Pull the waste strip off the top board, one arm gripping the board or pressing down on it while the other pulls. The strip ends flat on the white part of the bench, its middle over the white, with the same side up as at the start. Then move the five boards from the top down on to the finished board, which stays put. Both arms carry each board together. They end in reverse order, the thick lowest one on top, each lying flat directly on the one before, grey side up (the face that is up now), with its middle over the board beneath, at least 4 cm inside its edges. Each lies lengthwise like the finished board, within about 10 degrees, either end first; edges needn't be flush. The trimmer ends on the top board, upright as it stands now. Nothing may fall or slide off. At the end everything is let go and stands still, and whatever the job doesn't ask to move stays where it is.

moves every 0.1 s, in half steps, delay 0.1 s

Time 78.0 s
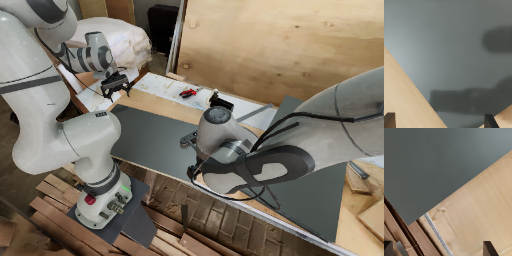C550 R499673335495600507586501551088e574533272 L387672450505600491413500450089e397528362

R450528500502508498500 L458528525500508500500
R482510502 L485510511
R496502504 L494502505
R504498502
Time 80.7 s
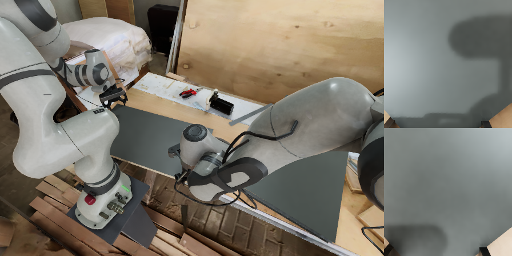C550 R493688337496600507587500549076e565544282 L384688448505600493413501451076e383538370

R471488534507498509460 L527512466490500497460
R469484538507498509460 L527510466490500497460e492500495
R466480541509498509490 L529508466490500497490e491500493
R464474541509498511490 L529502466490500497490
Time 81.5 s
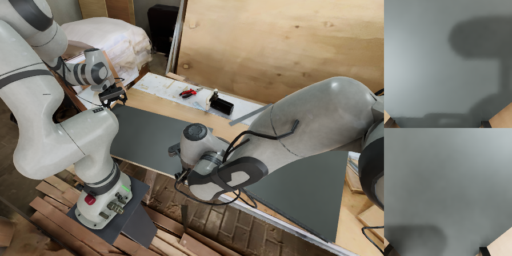C550 R493687338496600508587500549076e566543281 L383686449505600493413500451076e381537368

R465442535509500511490 L531474466490500497490
R467446533507500509490 L531476470492500497490
R467452531507500509490 L529480470492500497490e504484478
R467462531507498509490 L529494470492500497490e499492486
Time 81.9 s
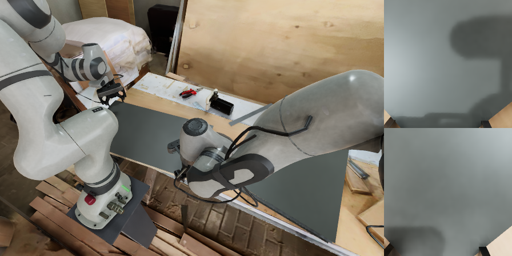C550 R493681338497600508587499549075e567541279 L383680449505600493413500451076e383535366

R467470533507498511490 L526500472492500497490
R467474533507498511490 L530506474492500497490
R467474533507500511490 L532504477494500498490
R463474531507500511490 L530504476494502498490
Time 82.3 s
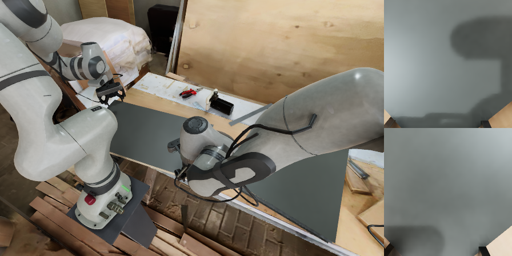C550 R494681338497600508587499549075e568540279 L383680448504600492413500450076e382534365

R463474531507500511490 L530504476494502498490
R463474533507500511490 L530504476494500498490
R465474533507500511490 L530504476494500498490
R465474533507500511490 L530504476494500498490
R469468534509500511490 L534500475492500497490
R473462534509500511490 L540494473492500497490
R489448533509498511490 L555480470492500497490
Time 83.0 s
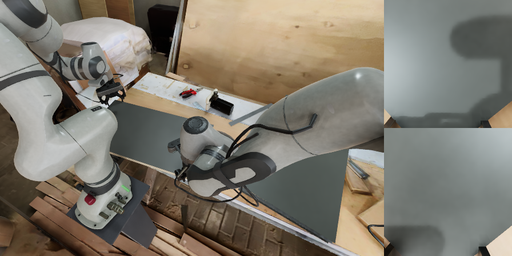C550 R494680338496600508587499549075e569539278 L384680448504600492413500451076e383533364

R501436534509498511490 L565470467492498497490
R521422534507496511490 L584458461492498497490
R529414533509496511490 L594452460492498497490
R544410532509496511490 L606446457492498497490
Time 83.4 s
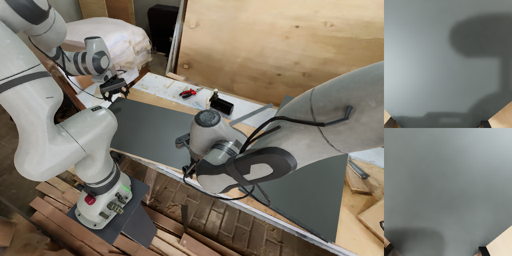C550 R508669338497600508586499550075e577531270 L396669447504600493414500450076e392528358

R550412530509496511490 L610446455492496497490
R556416531509494511490 L614452451490496497490
R558420531509494511490 L614456451490496497490
R560430531511494511490 L616464452492496495490
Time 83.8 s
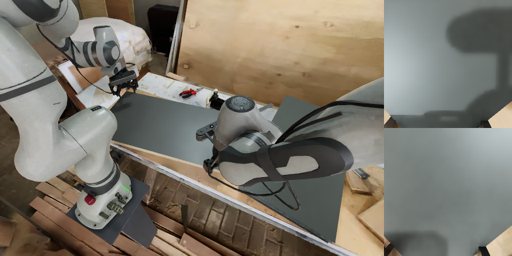C550 R525659337496600507585499553075e586524259 L411659443504600492415500447076e405523351

R562436531511492511490 L619470448492494495490
R565448534511492509490 L619480446492494495490
R565452534511490509490 L619486446492492495490
R565462538511490509490 L617494442494492496490
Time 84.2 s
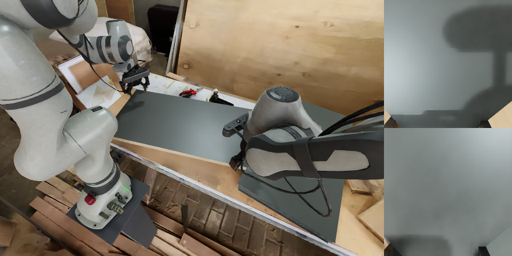C550 R551653337496600507582499557075e593519246 L430653436505600492418500442076e420520341

R567468536509488509490 L616498437494490496490
R567472538509488507490 L616500435494490496490
R567472540509486507490 L616498435495490494490
R565474542509486507490 L612496431495488494490
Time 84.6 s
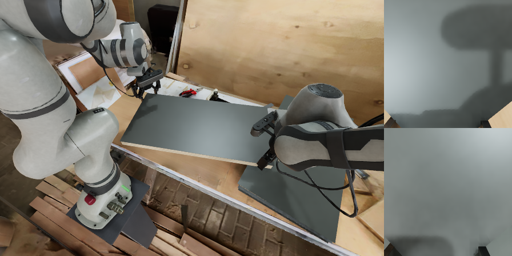C550 R571653338496600506578500563075e597518241 L444653428505600493423500437076e429520333

R565474544509484507490 L612496427495486494490
R564476546509482507490 L613494423495486494490
R564476546509482507490 L613492421497484494490
R562476549508480505490 L613490417497484492490
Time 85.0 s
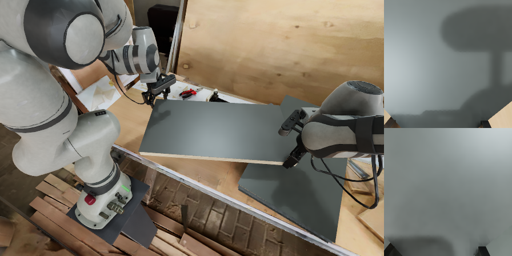C550 R594652340494600506570500571075e600518242 L457653416506600493430499428075e436522321

R560478551506480504490 L613490417497482492490e508512424
R558480555506478504490 L613488415497480492490
R555484557503478506490 L616484413497480492490
R551484560503476506490 L618482410497478490490
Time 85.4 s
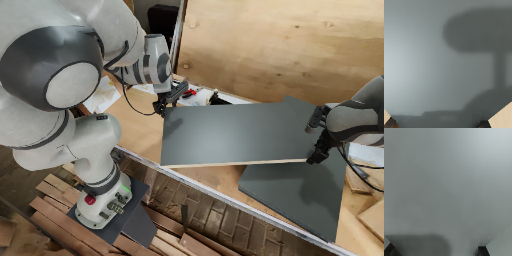C550 R617652346493600505559500581074e604519247 L470654401507600494441499419075e439525305

R549484560503474506490 L620482408499478490490
R545484564503474508490 L624480408499478490490
R541486564501472508490 L626476406499476490490e469518437
R535486567501472510490 L630474409499476488490e466516447
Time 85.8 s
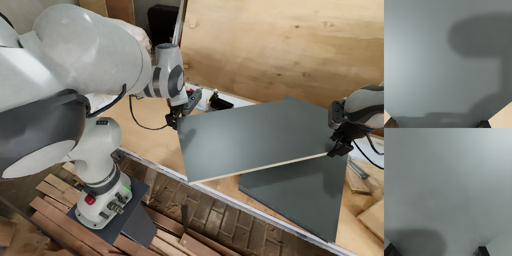C550 R640652356493600503542500591074e609523260 L486654381507600496459499409075e437531288

R528488569501472510490 L630474413501476486490
R523488566501472510490 L632472415501476486490
R519488564499472510490 L634470415501476488490
R513490563499474512490 L635468421501476488490
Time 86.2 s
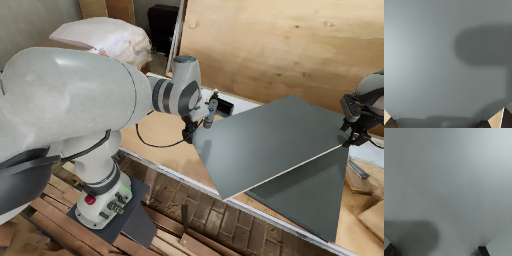C550 R656652366493600502526500597074e613528271 L499655366507600497474499403075e433536279

R509492563499474512490 L637470425503474486490
R503494562499474514490 L636472431503474484490e503512488
R499494560497474514490 L638472433503474484490e511510491
R497496556495474514490 L639472441503476484490
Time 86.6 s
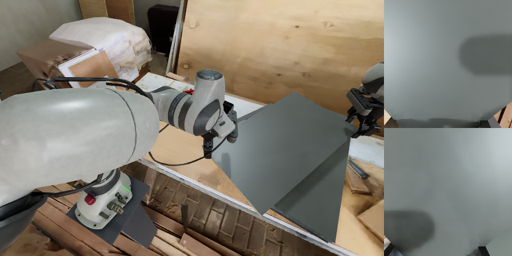C550 R669653378492600501508500600074e619537283 L516656349508600499492499400075e434540274

R495496556495474512490 L641474448505476486490
R492498551495474512490 L641476452505476486490
R490500547495476512490 L642476456507476487490
R487500539493478513490 L637478465507478485490
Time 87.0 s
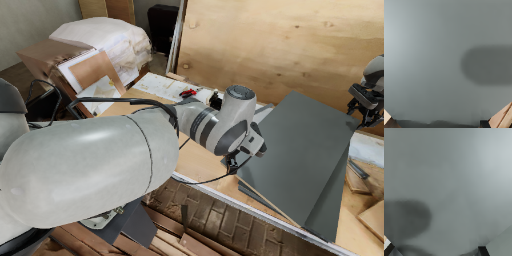C550 R679654390492600500490500599074e626549292 L533658334507600500510499401075e439545271

R481500535493480513490 L631478475507480485490
R476498524493484511490 L611478489507484487490
R473496516493486509490 L598476498507488487490
R467494505493492509490 L578474508507492487490
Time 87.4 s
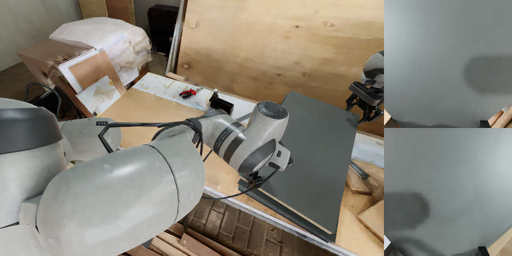C550 R685656399492600498477500597074e631559298 L548660325507600501523499403075e445551268

R464492501493494511490 L565472513507496487490
R460492493493496511490 L552470522507498487490
R459490489493498509490 L548468524507500489490
R459490489495498510490 L546468526507500489490
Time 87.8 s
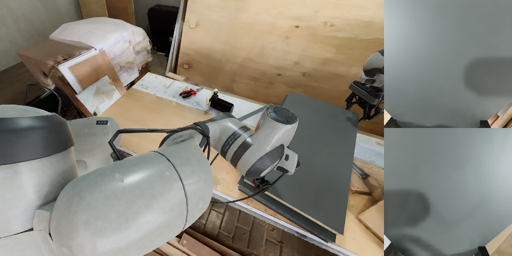C550 R686657399492600498476500597074e632562299 L549660323507600501524499403075e447553268

R459490489495498510490 L546468526507500489490
R459490491495498510490 L546468526507500487490
R457490490493498509490 L546470526507500487490
R457490490493498509490 L546470526507500487490
R457490490493498509490 L546470526507500487490
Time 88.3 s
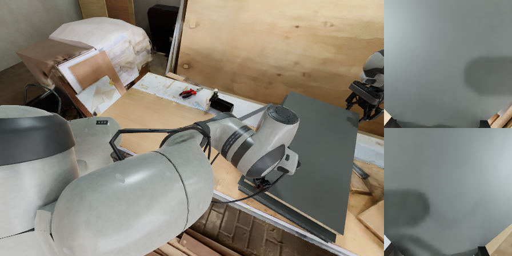C550 R686656400492600498476500597074e632562299 L550660323507600501524499403074e447553268

R457492488493498509490 L544468528507500487490
R457492488495498510490 L544468528507500487490
R457500488493498509490 L546478528507500487490
R457510488493498509490 L546486528507500487490
R457514488493498509490 L548492528507500487490
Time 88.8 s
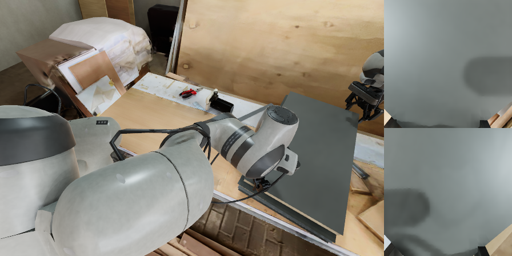C550 R686659400492600498476500597074e632562300 L549662323507600501524499403074e447554268

R457512488495498510490 L548490530509500487490
R459504489495498510490 L546484528509500487490
R461500489495498510490 L546480526507500487490
R482496497498500506514 L525488514505500490514
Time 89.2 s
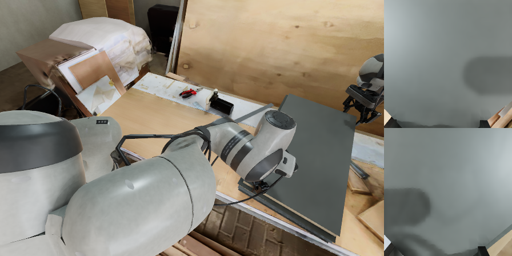C550 R686662399492600498476500597074e632563300 L549664323507600501524500403074e448554268

R504496504500500502500 L504496502502500496500
R511492509503500492515 L492494497499500506514
R523494514506498480509 L477494488495500518507
R511496507503498486500 L486460497497500514500
